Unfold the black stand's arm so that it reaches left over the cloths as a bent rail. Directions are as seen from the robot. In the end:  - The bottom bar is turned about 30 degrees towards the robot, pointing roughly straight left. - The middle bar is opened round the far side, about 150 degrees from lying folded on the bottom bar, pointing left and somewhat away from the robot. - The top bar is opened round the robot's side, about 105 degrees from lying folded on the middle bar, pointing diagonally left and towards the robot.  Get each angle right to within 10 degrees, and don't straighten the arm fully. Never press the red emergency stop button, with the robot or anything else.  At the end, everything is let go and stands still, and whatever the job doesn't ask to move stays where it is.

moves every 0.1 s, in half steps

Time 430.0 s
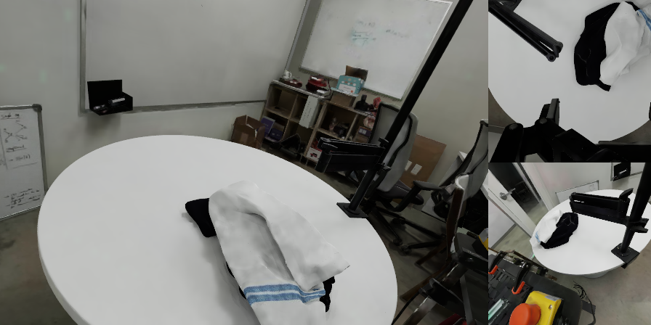C524 R565463368492599513456508411088e657393276

R510514518500518500472
R520526534500534502472
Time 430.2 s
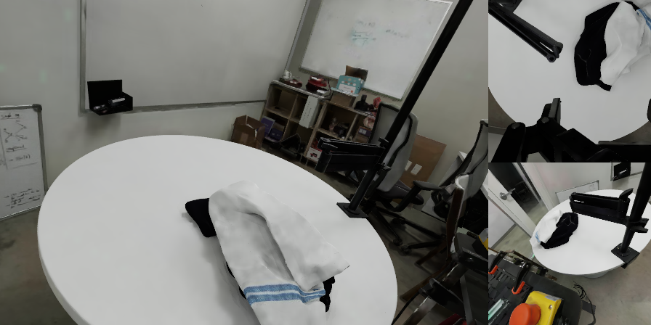C524 R565464369492599513453508412081e657393276

R538552565503568503474
R550570589505592503484
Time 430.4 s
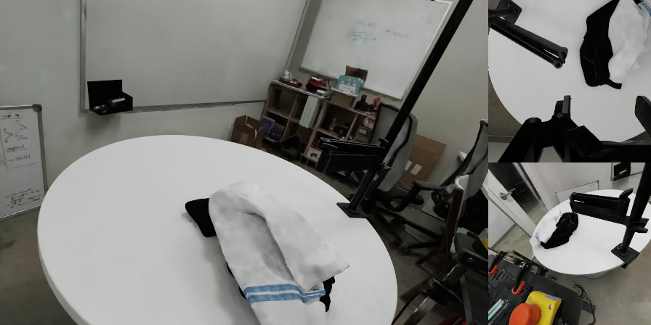C524 R568467373494599514438507422063e655393277

R560590607505618505493
R564600614507634504500
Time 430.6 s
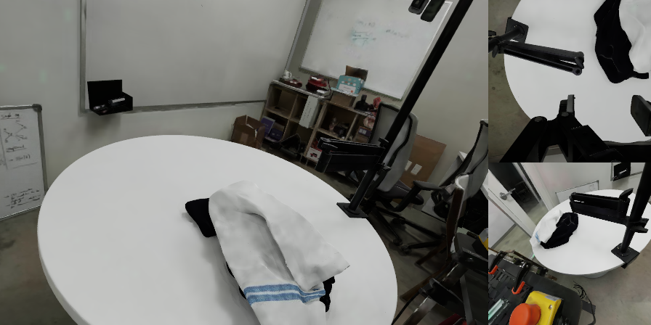C524 R574474380497599516417507444059e652393279

R562608615507644504500
R559614611507650504500
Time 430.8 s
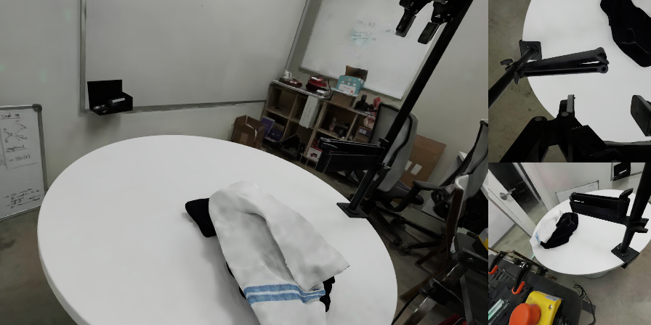C524 R579482388502599517403506478059e648392283

R556618606507648504500
R554622604507646504500
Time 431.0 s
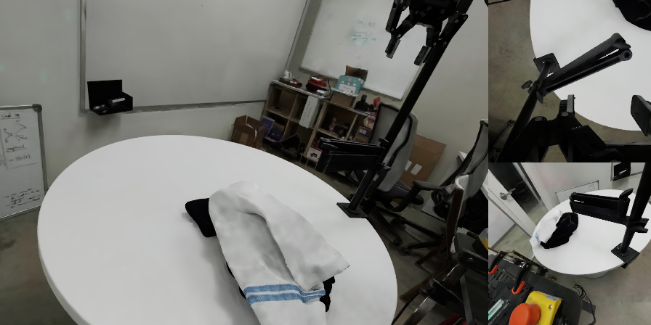C524 R584491395508598516402505517059e643393289

R549624601507636504500
R545628600507630504500
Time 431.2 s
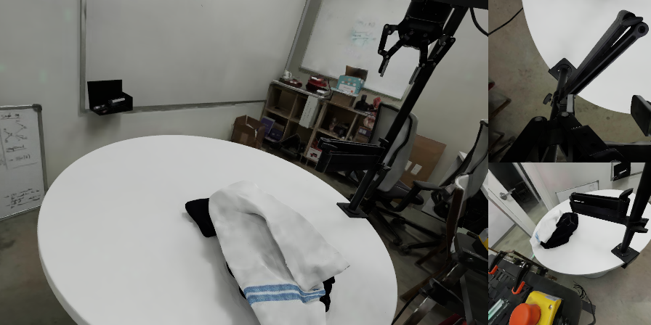C524 R589501401511598513413503550059e638394296

R541636593505614505500
R541642587505602503500
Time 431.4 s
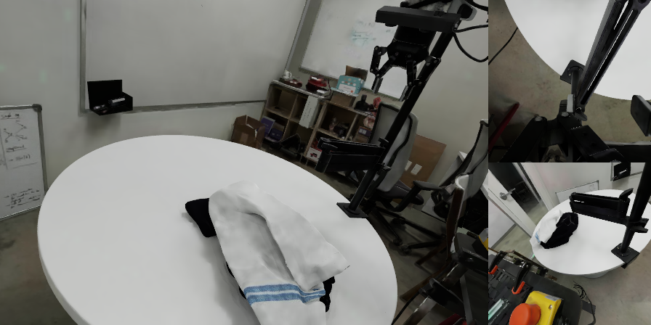C524 R591508405513599511427502568059e635395302

R537642576504578501500
R532638566504558501500
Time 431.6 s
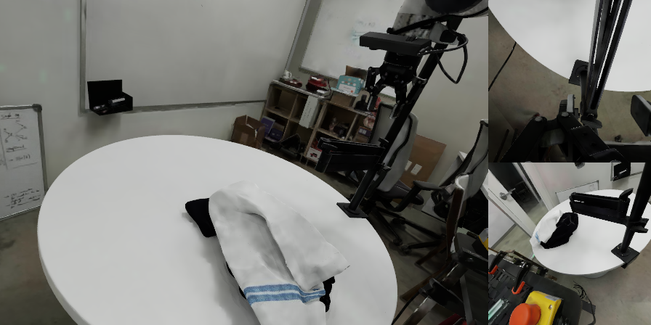C524 R596522411515599508447502585059e630399312

R523622552504536501500
R518608543502522501500
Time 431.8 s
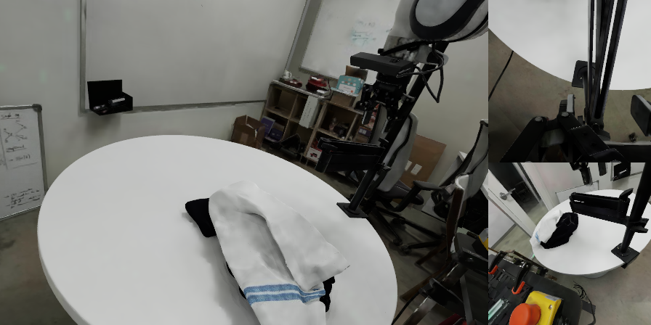C524 R598532414516599507455501589059e627403318

R512586534502512501500
R508570527502508501500
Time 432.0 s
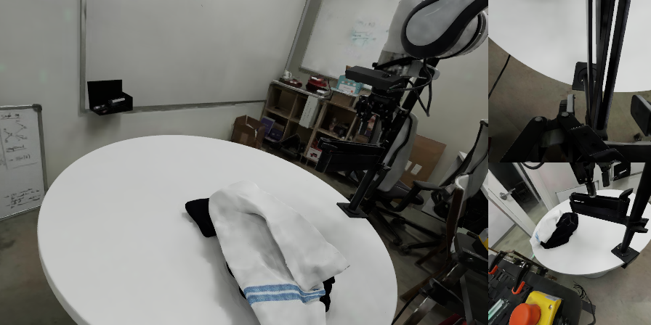C524 R599539415516598506457501590059e625405323

R503550522
R502536518
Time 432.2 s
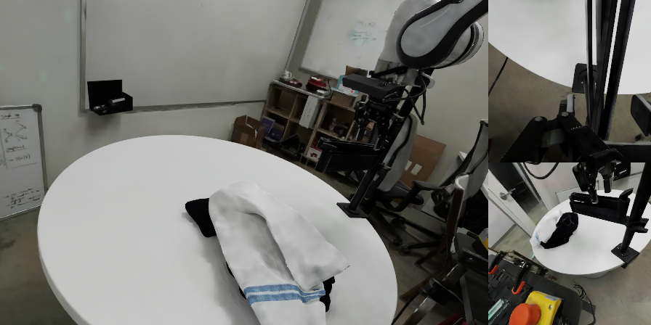C524 R600543416516598506457501590059e624407325

R500520516
R499508515
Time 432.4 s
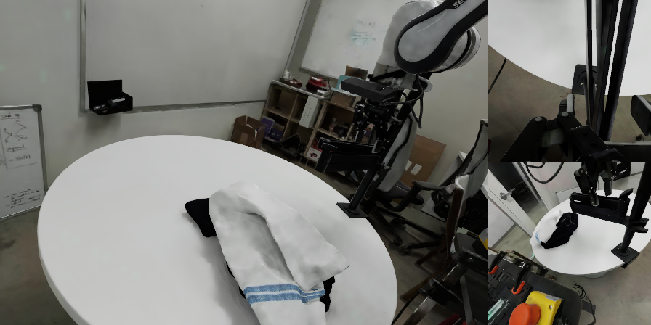C524 R600544416516598506458501591059e624408326

R499502515
R499500513
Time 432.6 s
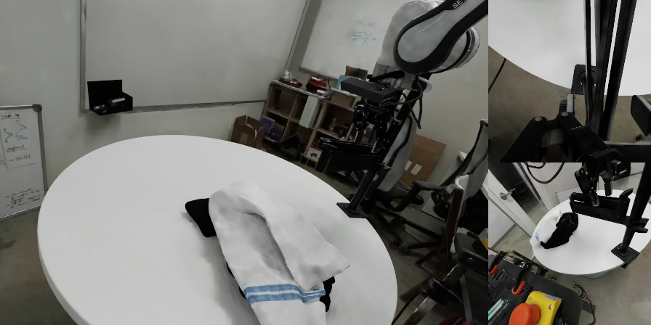C524 R600544416516598506458501591059e624408326

R499500513
R500502510
R500502510
R500502510
R500502510
R500502510
R500502508
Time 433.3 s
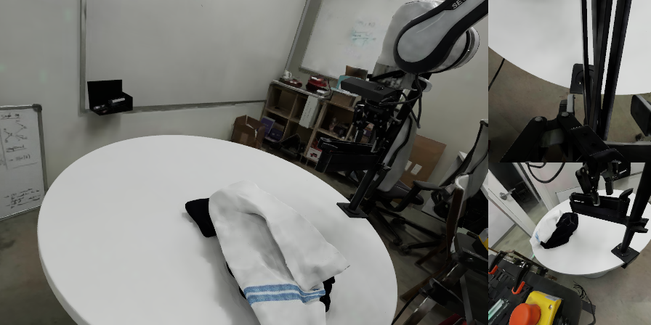C524 R600544417516598507458501591059e624408326

R499502506
hold
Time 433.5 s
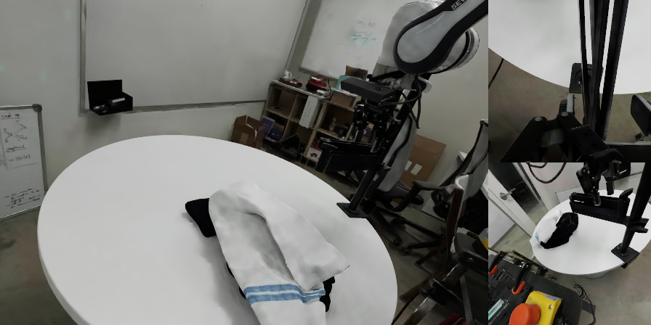C524 R600545418516598507459500591059e624408327

hold
hold
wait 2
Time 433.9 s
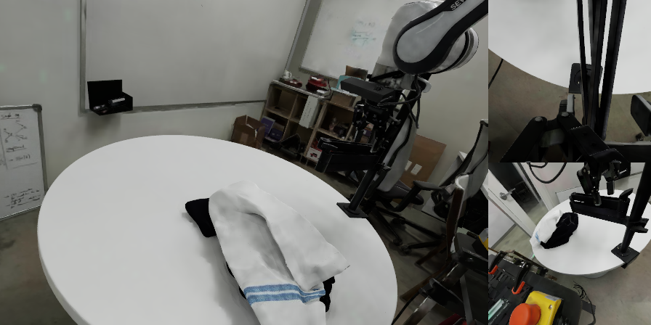C524 R600545418516598507459500591059e624408327

R498500499500500500460
R498500499500498500460
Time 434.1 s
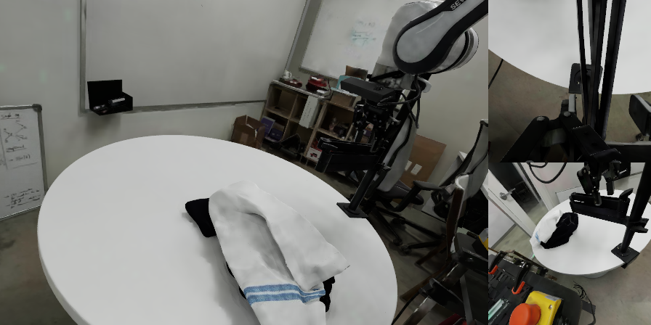C524 R600545418516598507459500591057e624408327

R498500499500498500460
R498500499500498500460
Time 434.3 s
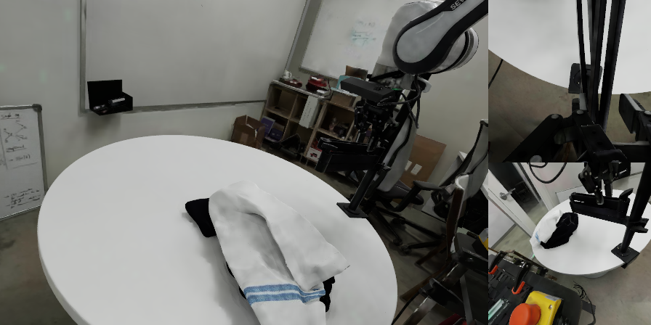C524 R600545418516599507459500591033e624408327

R498500499500498500463
R500500498500498500472
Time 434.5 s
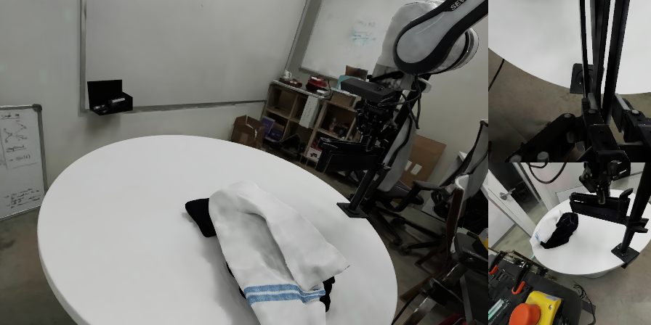C524 R600545417516598506459501591019e624408327

R497498503500498500481
R495498503502498500482
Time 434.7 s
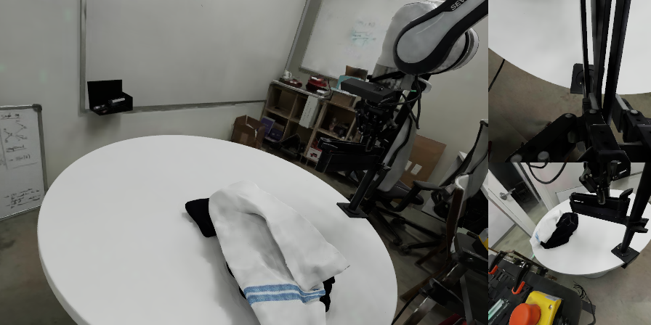C524 R600545417516598506459501591018e624408327

R495498503502498500482
R495498503502498500482
R495498503
R495498503
R495498503
R495498503
R469498532505490503490
R441498563507482504490
R411498593507480504490
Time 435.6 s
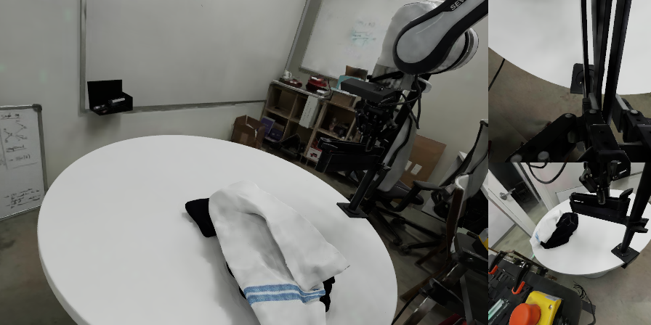C524 R600545417516598506459501591018e624408327

R381498623508478506490
R351498642508472508490
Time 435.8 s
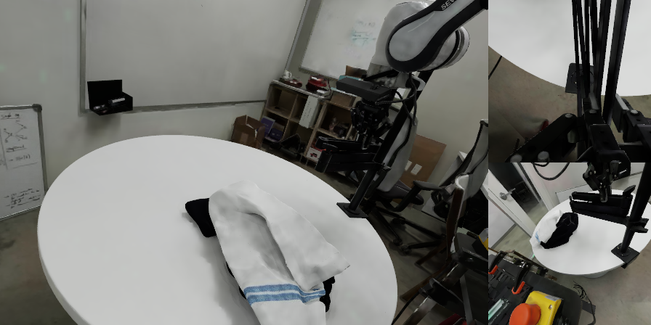C524 R597545422517598506454503589018e622411330

R327498652511466510490
R311498638511458512490
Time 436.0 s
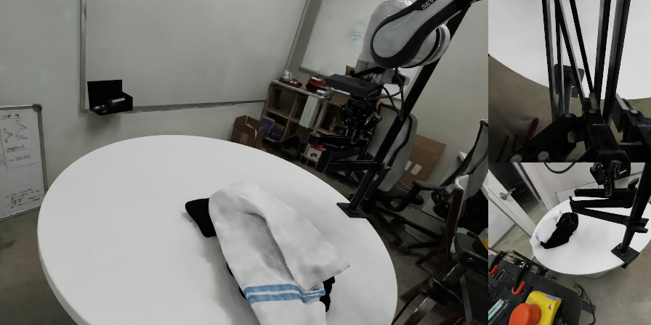C524 R591545428517598506448504585018e619415333

R301498622511456512490
R297498596509452512490
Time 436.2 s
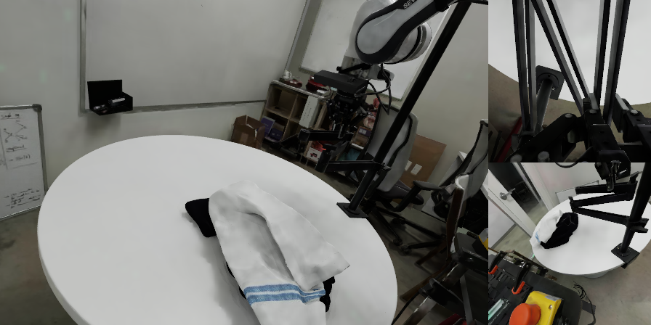C524 R583545434516598508440504580018e616420337

R292498574509448512490
R292498543510444514490
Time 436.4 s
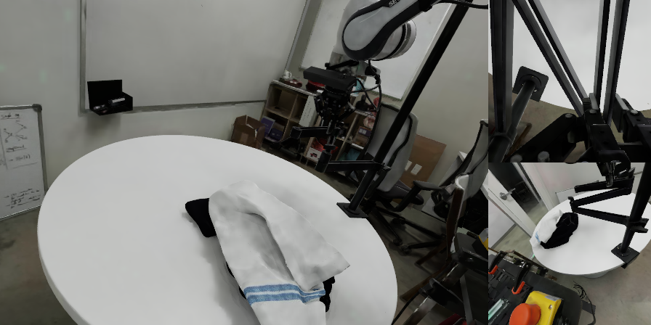C524 R574545437515598509431504572018e614423339

R294498516508440515490
R308498480505428513490
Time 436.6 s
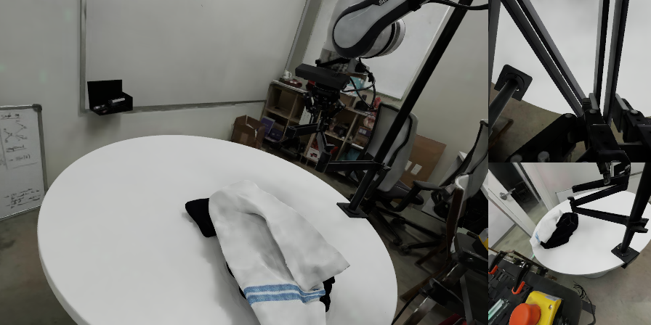C524 R567545438513599511422503562018e612425340

R319498447503418514490
R334498414501410512490
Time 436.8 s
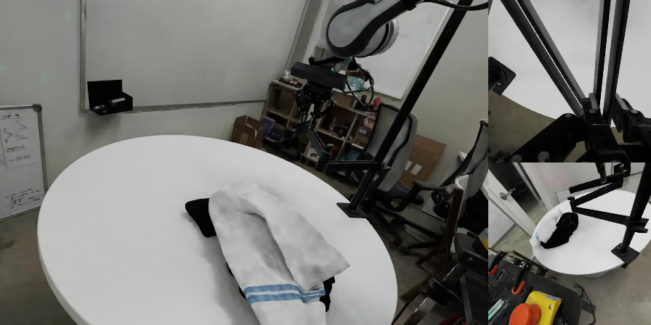C524 R559545438510598514412502547018e611426340

R351498385498406511490
R371498364496410509490
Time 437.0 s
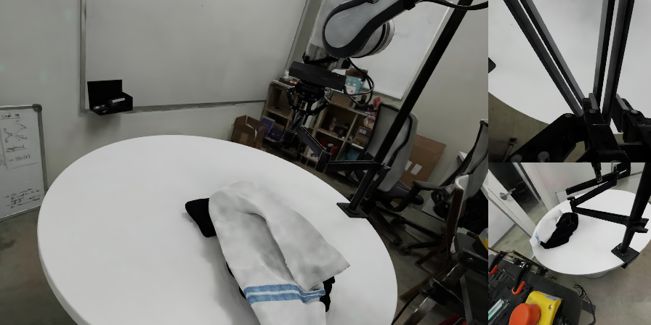C524 R552545435505598517404500527018e610426339

R392498347496414507490
R410498330493422506490
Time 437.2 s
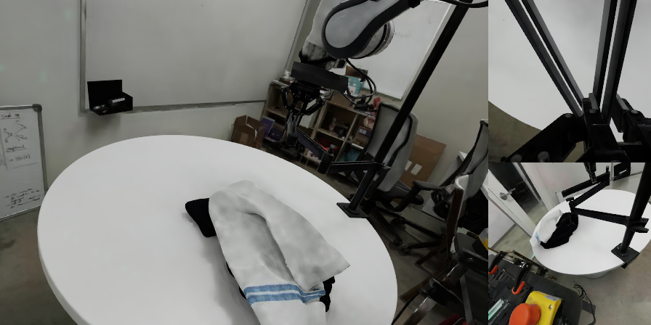C524 R547545430501598518400499509018e611424338

R424498321493428504490
R438498309493444504490
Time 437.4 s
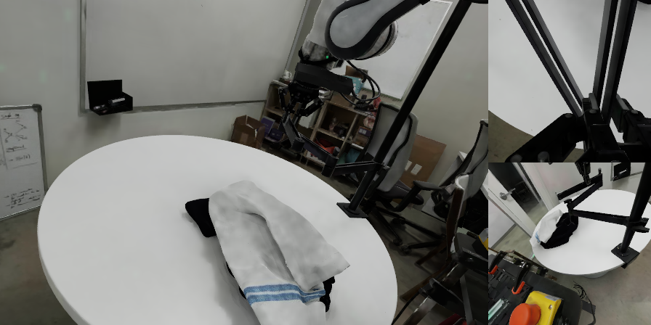C524 R544545424498598518400499495018e612421336

R444498301493456504490
R451498287492464502490
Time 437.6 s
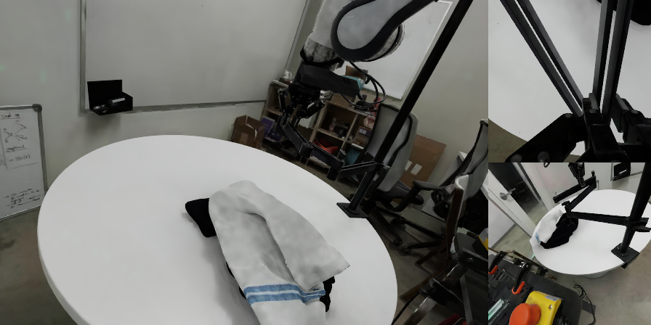C524 R543545417496598518401499486018e613418333

R456498274492468502490
R463498266492470500490
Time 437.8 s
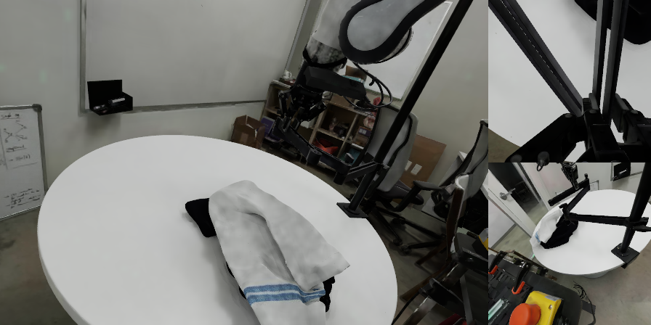C524 R542545408495598517402498480018e614415330

R469498259492472500490
R473498258492478500490
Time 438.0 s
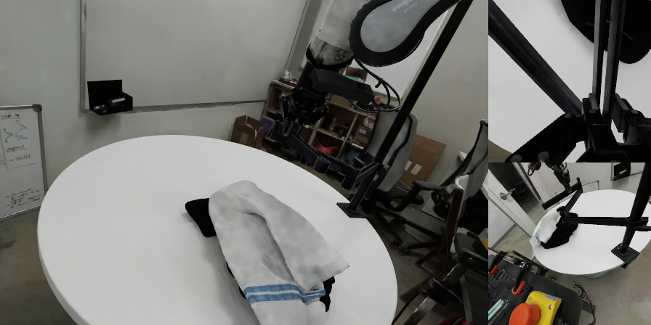C524 R541545398494598516403498474018e614412326

R477498257494484499490
R476498261494492499490
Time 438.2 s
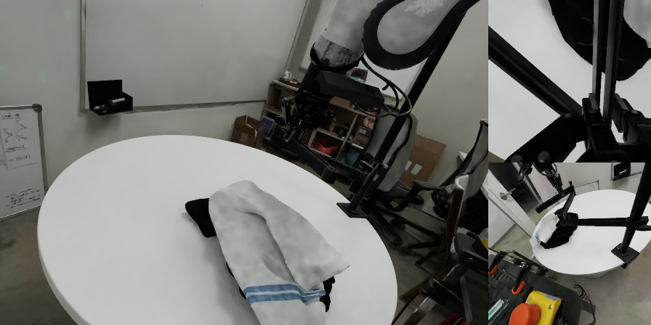C524 R540545388493599516404498471019e615409322

R477498265494498499490
R476498269494504499490
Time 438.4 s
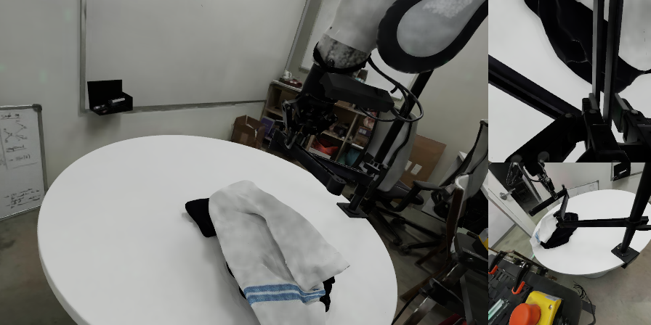C524 R539545377493599515404498471019e615406317

R475498276496508499490
R473498284496514499490
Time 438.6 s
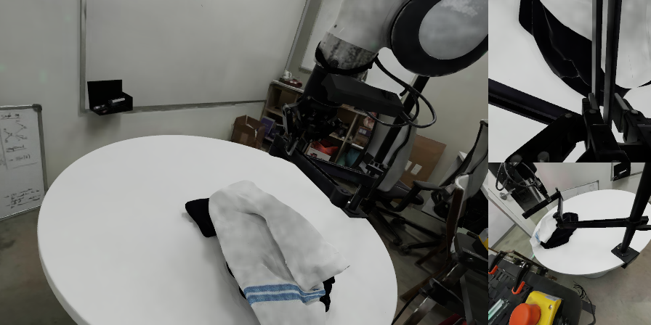C524 R538545368494599515404498474019e615404313

R473498293496518499490
R476498304496524499490
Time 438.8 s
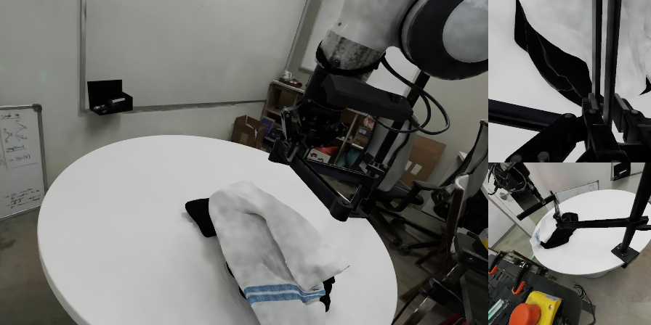C524 R537545361495599515403498477019e614403311

R478498314496528499490
R476498329496536499490
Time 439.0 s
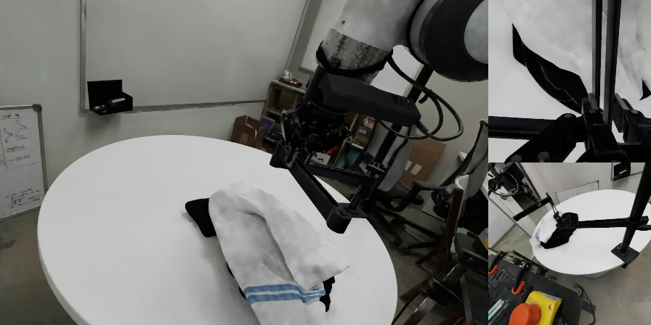C524 R536545353497599515401499487019e614402308

R473498342496540499490
R458498383498546500490
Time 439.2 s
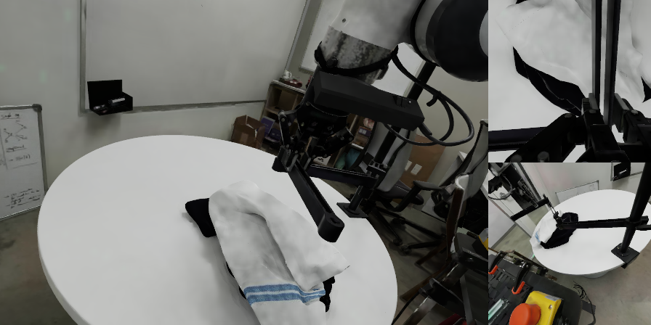C524 R535545349498599515400499498019e613402306

R444498421498550500490
R430498439498548500490
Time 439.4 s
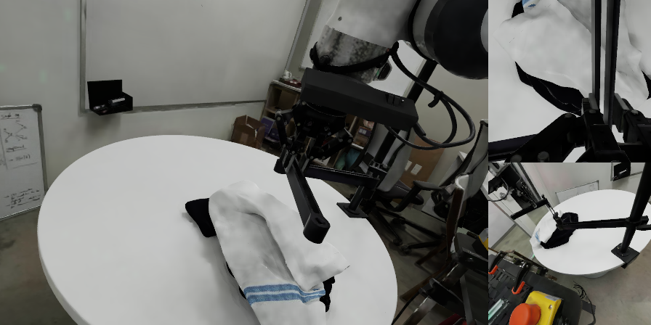C524 R534545348500599515400499510019e612402305

R420498451498546500490
R428498447499534502490
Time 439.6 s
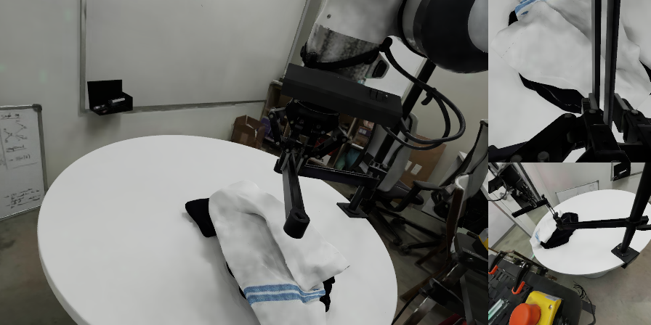C524 R533545348503599515402500518019e611403305

R433498442497522505490
R462498425497498505490
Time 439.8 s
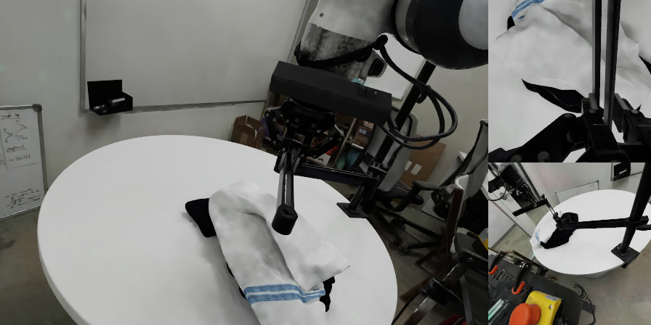C524 R531545348505599516403501525019e610403306

R488498406497478503490
R506498386497454505490
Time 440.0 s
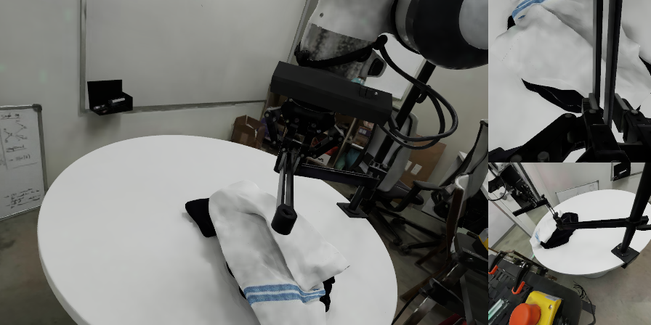C524 R532545348504599516402501522019e610403305

R521498365497432505490
R534498350497424505490
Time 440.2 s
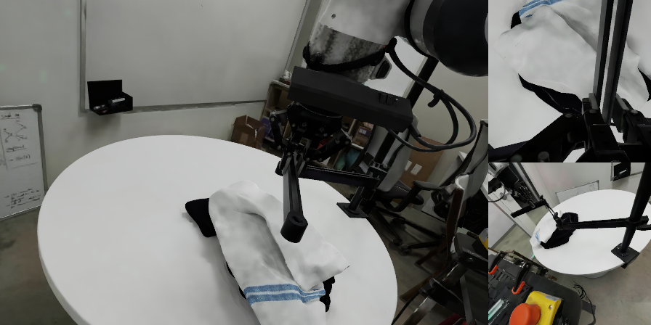C524 R532545345502599516401500512018e611402304

R544498341497424505490
R550498340497428505490
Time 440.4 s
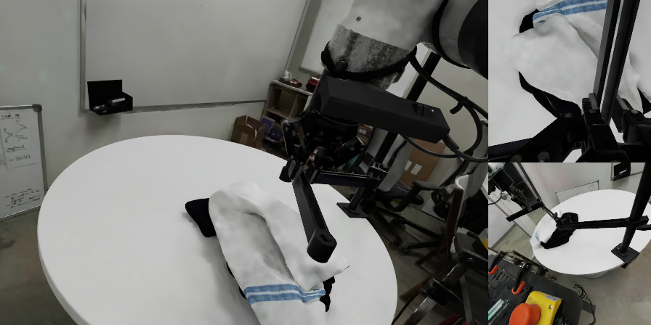C524 R537545338499599515400500494019e615400301

R550498340497432505490
R533498365497446505490
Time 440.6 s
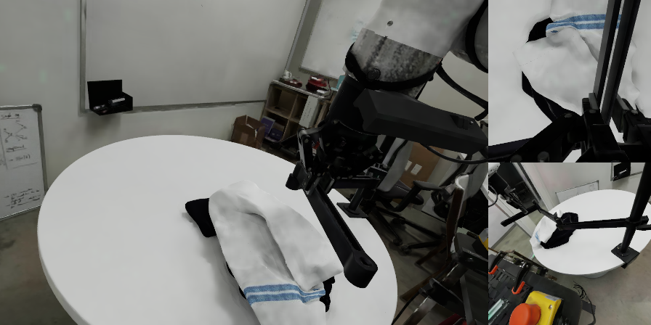C524 R541545332498599515402501482019e618398298

R514498388497460505490
R498498406498470507490
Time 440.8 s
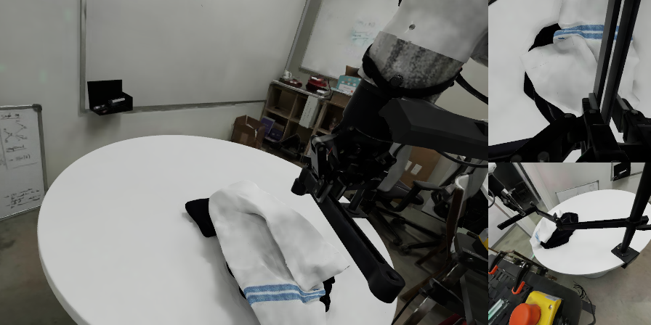C524 R544545329497599515403501478019e620397297

R488498414498476507490
R484498417498478507490
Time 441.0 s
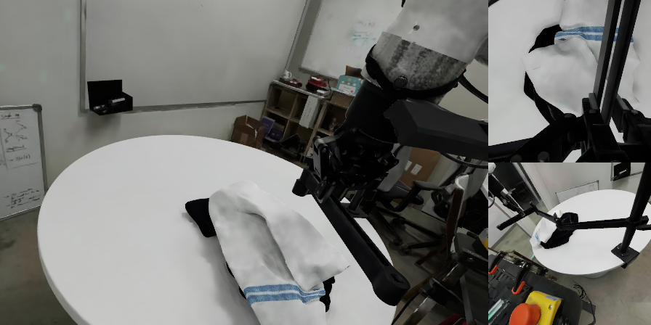C524 R544545329497599515403501477019e620397296

R483498420498478507490
R483498420498478507490
R483498420498478507490
R490498459499490502490
R500500500500500500490
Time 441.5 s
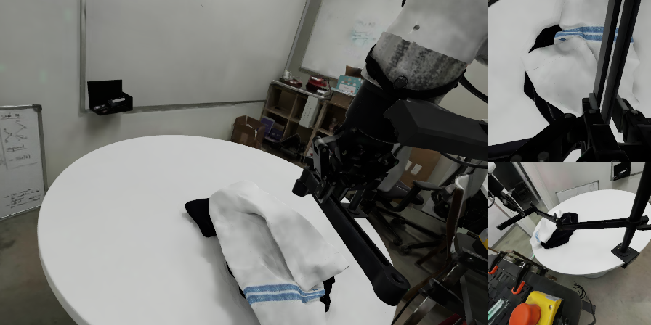C524 R544545329497599515403501477019e620397296

R500498498500500500540
R500498498500500500540
